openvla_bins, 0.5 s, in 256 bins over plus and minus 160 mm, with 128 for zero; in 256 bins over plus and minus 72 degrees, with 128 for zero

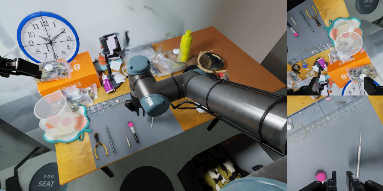R -11 82 762, 2 58 81, 100 5 -6, 22. L -338 -60 463, 4 13 99, -100 -4 4, 88. Camera 752, -1 -58 -82

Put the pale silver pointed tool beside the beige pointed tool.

146 122 133 128 128 129 65 128 128 128 128 128 128 255
